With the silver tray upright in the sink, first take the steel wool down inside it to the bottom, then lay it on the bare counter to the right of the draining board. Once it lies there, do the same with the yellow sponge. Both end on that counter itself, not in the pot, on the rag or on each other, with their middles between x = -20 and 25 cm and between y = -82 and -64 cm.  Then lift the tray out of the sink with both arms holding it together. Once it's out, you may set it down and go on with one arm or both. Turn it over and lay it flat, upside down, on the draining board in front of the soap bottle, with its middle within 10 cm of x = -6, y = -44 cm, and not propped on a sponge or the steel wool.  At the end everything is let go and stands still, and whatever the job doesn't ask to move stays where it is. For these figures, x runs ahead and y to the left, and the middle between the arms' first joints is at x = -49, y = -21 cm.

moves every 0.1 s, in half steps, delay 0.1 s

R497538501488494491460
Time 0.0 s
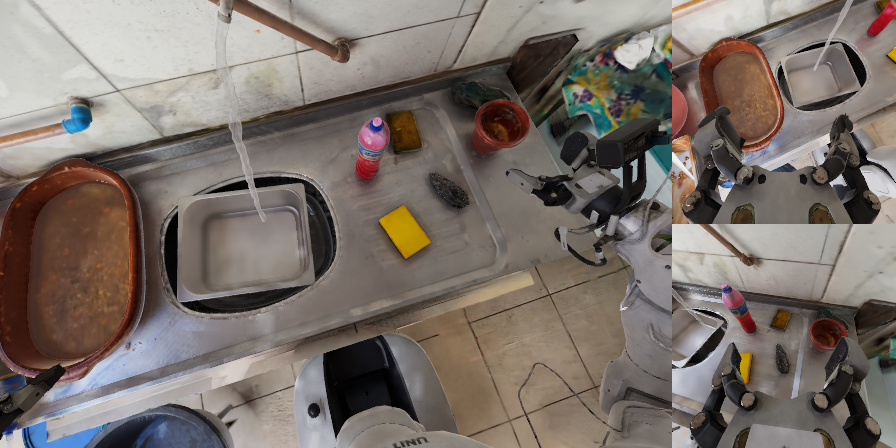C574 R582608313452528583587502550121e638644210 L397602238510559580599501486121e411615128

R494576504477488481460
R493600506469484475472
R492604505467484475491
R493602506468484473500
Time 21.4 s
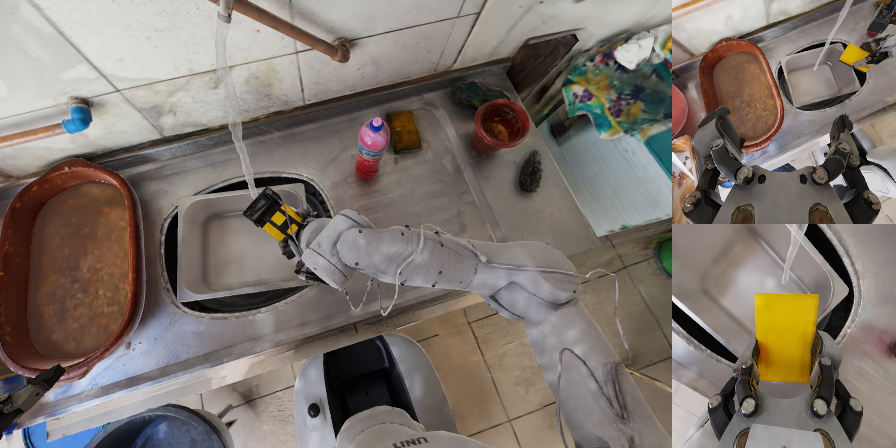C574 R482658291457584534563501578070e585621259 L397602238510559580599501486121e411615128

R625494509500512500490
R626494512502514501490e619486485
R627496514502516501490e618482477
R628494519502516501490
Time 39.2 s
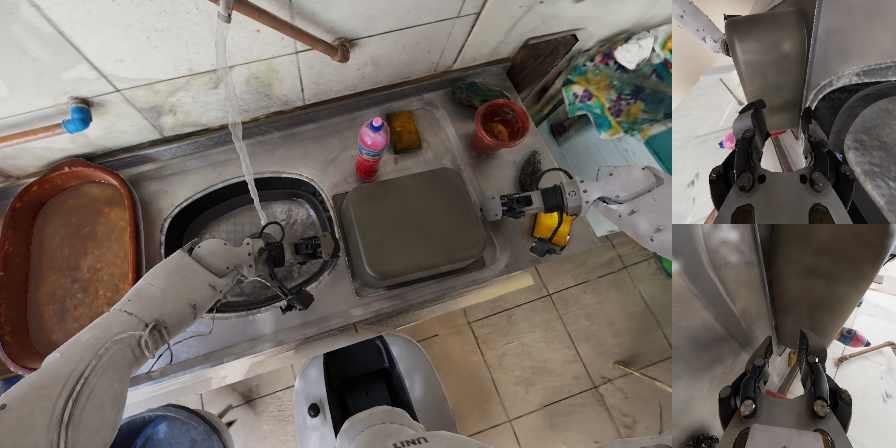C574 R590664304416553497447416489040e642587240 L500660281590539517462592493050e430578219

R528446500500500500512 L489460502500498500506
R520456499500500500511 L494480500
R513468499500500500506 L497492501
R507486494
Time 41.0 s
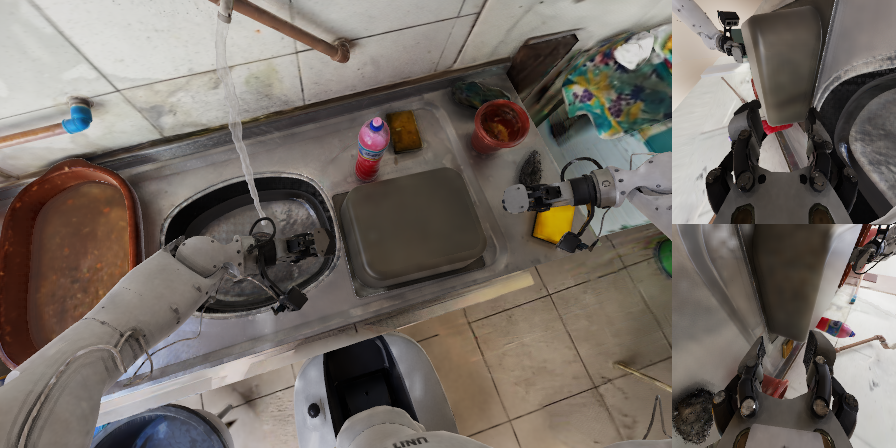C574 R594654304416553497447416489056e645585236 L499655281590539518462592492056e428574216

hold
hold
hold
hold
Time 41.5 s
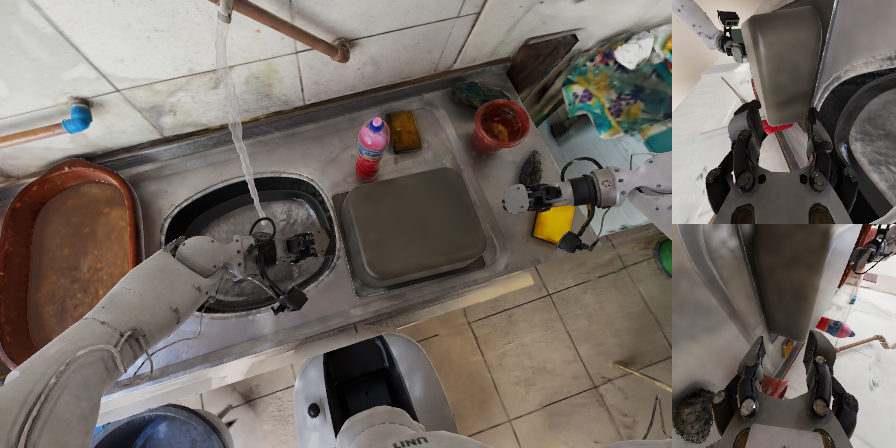C574 R595654304416553497447416489056e645585236 L499655281590539518462592492056e428574216

done
